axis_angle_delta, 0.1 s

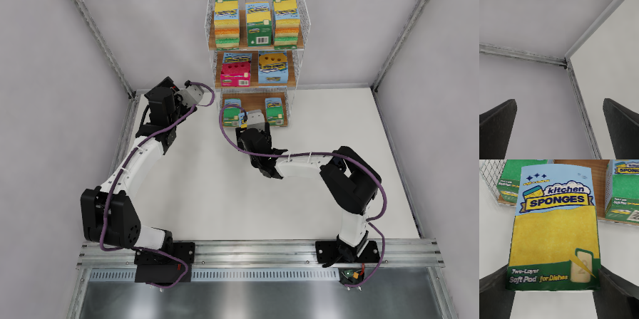R 398 2 130, 93 15 -34, 17 -99 2, 68. L 450 284 283, 95 8 -30, -22 -53 -82, 85. Camera -158 15 939, 49 3 -87, 0 -100 -4

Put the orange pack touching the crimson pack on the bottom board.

right position: 0.5 -1.4 0.8; rotation: 0.02 -0.11 -0.99 10.1; gripper: 2.8
left rotation: 0.93 -0.37 -0.04 0.1; gripper: 8.6
